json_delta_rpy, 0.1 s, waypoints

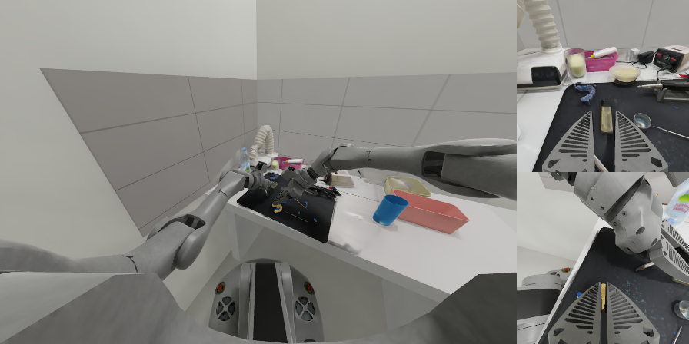R 349 -56 39, 14 60 -79, 97 -23 0, 7. L 524 -51 44, 69 -50 -52, -58 -81 0, 39. Base. Camera -238 26 561, 87 1 -50, 0 -100 -1

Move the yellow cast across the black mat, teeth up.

{"right": {"position": {"x": 10.0, "y": 0.0, "z": 20.0}, "rotation": {"roll": 0.0, "pitch": 0.2, "yaw": -7.9}, "grip": 0.02}, "left": {"position": {"x": -10.0, "y": 20.0, "z": 30.0}, "rotation": {"roll": 0.6, "pitch": 0.1, "yaw": 0.1}, "grip": 0.38}, "base": {"forward": -0.2, "left": 0.2, "turn_left": 0.0}}
